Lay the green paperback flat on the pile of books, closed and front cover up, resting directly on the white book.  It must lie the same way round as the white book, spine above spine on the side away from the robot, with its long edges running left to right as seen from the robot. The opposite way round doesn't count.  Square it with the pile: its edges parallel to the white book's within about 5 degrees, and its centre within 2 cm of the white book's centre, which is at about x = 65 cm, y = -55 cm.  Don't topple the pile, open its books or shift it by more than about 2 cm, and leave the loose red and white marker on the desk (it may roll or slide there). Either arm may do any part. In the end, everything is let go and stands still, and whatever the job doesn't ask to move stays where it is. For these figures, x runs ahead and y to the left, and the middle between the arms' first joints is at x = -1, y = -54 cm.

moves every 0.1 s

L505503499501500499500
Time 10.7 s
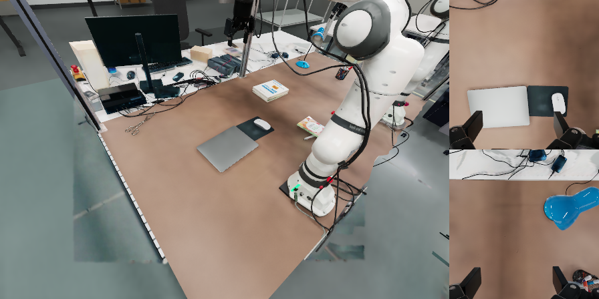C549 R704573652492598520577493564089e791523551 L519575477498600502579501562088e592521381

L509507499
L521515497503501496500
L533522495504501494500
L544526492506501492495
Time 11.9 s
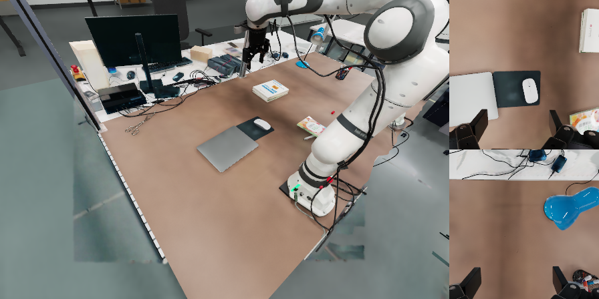C549 R704573652492598520577493564089e791523551 L545596474516598511578480560078e603517368

L546524489508502493500
L547524489508501493500
L545522488508501493500
L546522488508501493495
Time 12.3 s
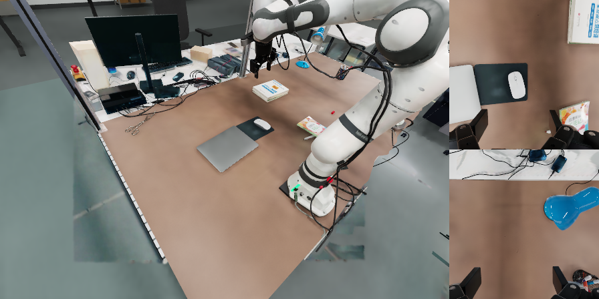C549 R704573652492598520577493564089e791523551 L557604472524596516576471558078e607517364

L546522488508502493495
L544521489508501493500
L544522489508501493500
L545522489508501493500
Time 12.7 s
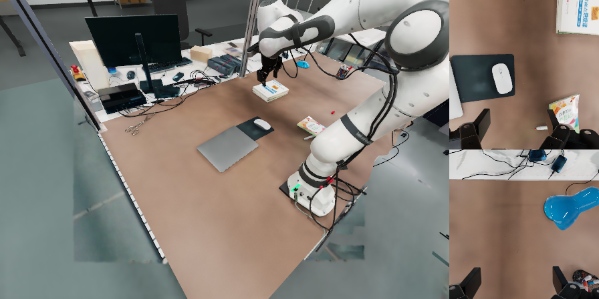C549 R704573652492598520577493564089e791523551 L568612470531593520574463556073e610516359

L543521490508501494500
L544521490508501494495
L544521489508501494495
L542520489508501494500
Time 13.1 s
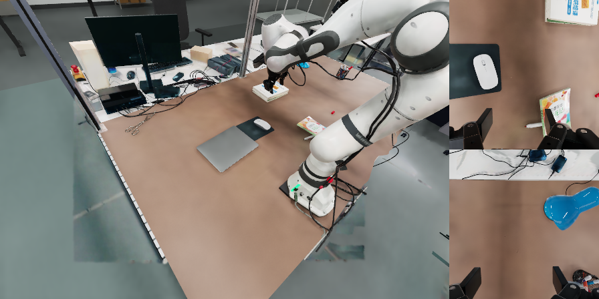C549 R704573652492598520577493564089e791523551 L580620469538589524572455553068e612516356

L542520489508501494500
L543521490508501493500
L541519490508500494500
L542520490508500494495
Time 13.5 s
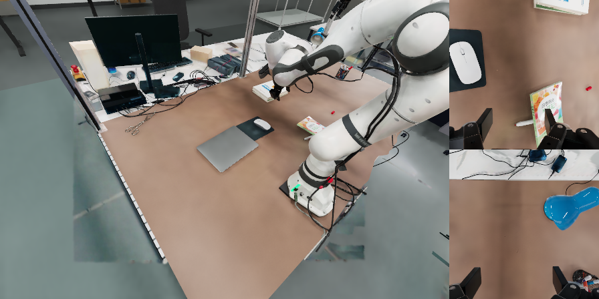C549 R704573652492598520577493564089e791523551 L591628467545585528569447550068e613516355

L542520490508500494495
L541519490507501494495
L541520490507501494500
L541520490508500494500
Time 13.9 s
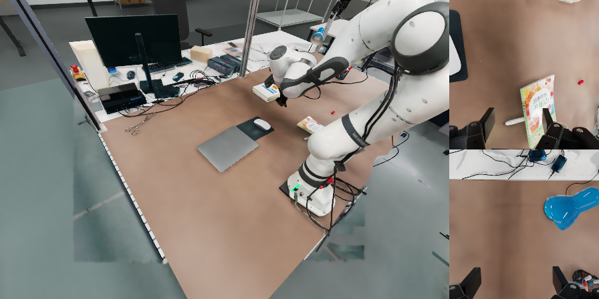C549 R704573652492598520577493564089e791523551 L603635465551580532565439546063e613517354

L539520491507500494500
L539523491507500494495
L539524491507501494495
L537525493506501495500
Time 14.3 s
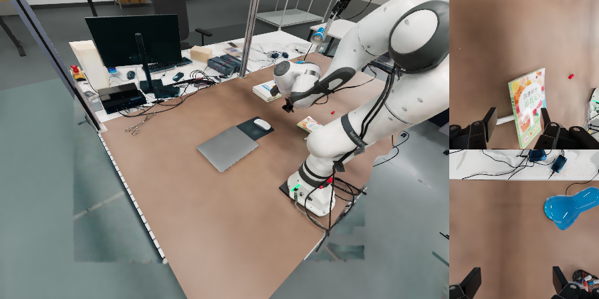C549 R704573652492598520577493564089e791523551 L615641463557573537560432542058e612516355

L538527493505501494500
L538528494505501494500
L536528494505501494500
L536530495505501495495
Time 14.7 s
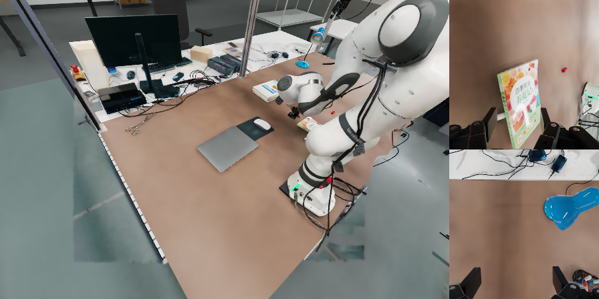C549 R704573652492598520577493564089e791523551 L626649461563567540555426537058e611516361

L536532495505501494495
L532529496505501495500
L531533498504501494500
L531534501505501493500
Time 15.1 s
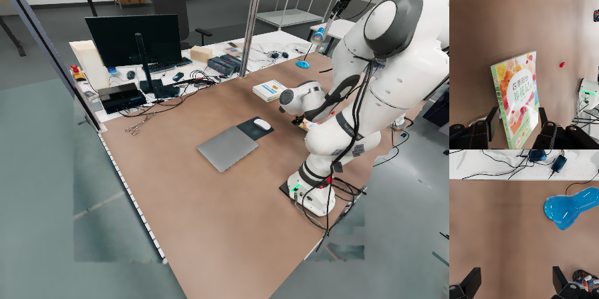C549 R704573652492598520577493564089e791523551 L634656459566562542552422534053e609517370

L524526503504501495500
L520529509504501495500
L518531514505500494500
L514523514504500495500
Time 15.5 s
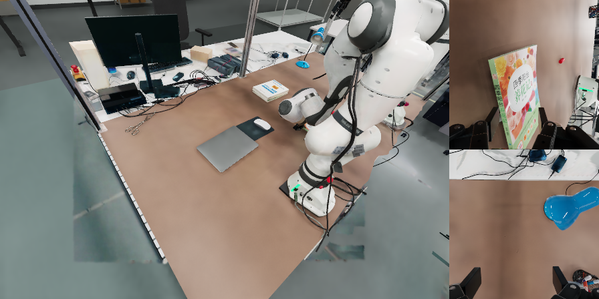C549 R704573652492598520577493564089e791523551 L641665459570557543548418531053e607520382

L513527512503500496500
L510526512503500497500
L509521512504499497500
L507520510503499497500
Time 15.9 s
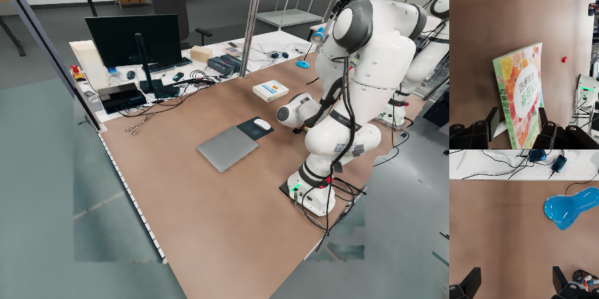C549 R704573652492598520577493564089e791523551 L644673461572554543545416529053e604525395

L505518509503499498500
L504515509503499499500
L502513508503498499500
L502510508503498499500
